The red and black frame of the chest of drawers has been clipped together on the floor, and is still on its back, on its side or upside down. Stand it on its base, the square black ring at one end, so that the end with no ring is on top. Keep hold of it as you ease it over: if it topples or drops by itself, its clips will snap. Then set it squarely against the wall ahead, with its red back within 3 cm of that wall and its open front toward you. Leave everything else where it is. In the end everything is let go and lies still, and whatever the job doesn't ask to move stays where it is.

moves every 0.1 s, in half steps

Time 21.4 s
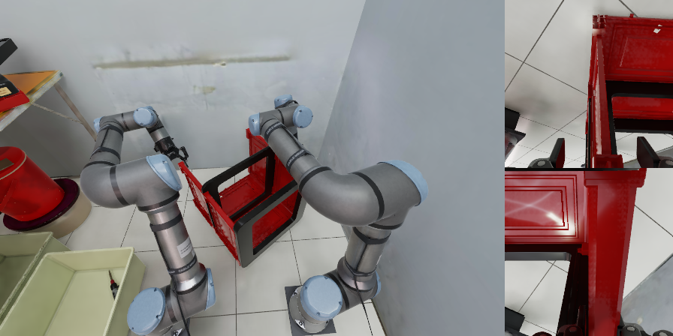C547 R548677412522594474577500564025 L410687415543578454573501568067

L489546513487500487500
L491548509487500489500
L493548508489500489500
L496550504489502489500
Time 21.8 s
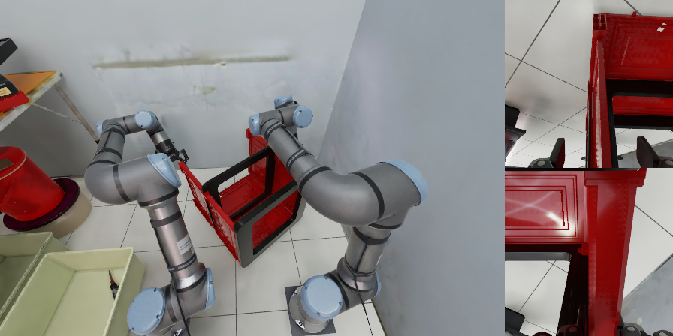C547 R548677412522594474577500564025 L408693416546573450573501568067

L498550504489502489500
L498550502489502489500
L498550502489502489500
L500552502489500489500
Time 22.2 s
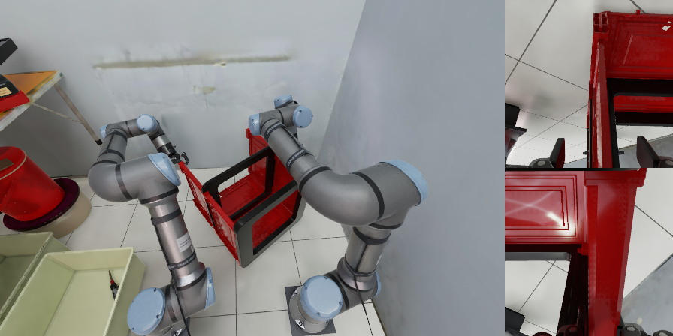C547 R548677412522594474577500564025 L408698416549569446574501567067

L500542502491500491500
L502542500490500493500
L502542498492502493500
L504546498492502493500
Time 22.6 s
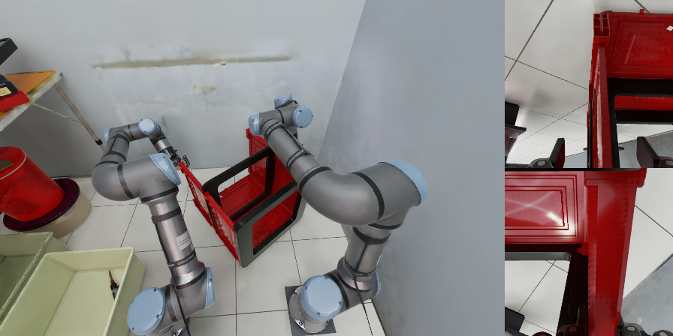C547 R548677412522594474577500564025 L408703416551565444574501567067

L504548496493502491500
L504550496493502491500
L506552496491502491500
L506552494491502491500
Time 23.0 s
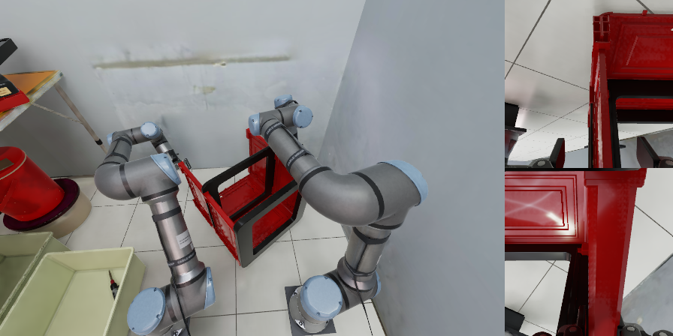C547 R548677412522594474577500564025 L408708416552562442575500567067

L504544496492500493500
L506542496492500493500
L506542496494500496500
L506546494494502496500
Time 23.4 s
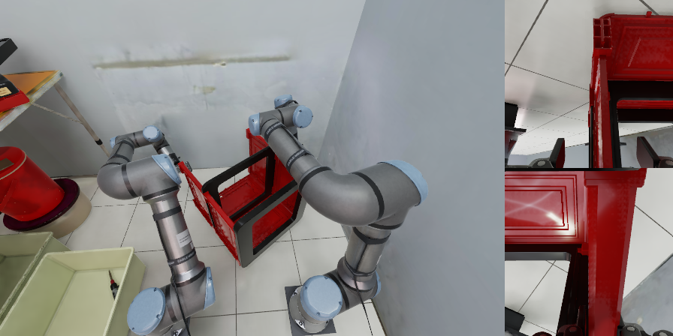C547 R548677412522594474577500564025 L409714416553559439575500566067

L506550494492502493500
L508552495492502493500
L509552493492502493500
L508552495492502493500
